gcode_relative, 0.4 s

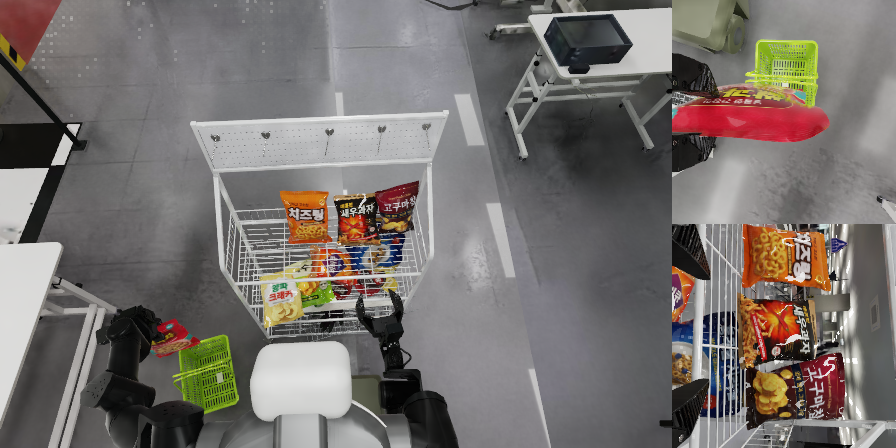R 447 -202 61, 99 15 -8, 14 -99 -6, 94. L 369 579 -144, 5 1 -100, 95 31 5, 26. Camera 38 -48 1269, 48 -2 -88, -4 -100 1

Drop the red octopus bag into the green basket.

T2 G91 G1 X-0.7 Y-0.6 Z0.0 A0.0 B0.0 C0.0 S0.0
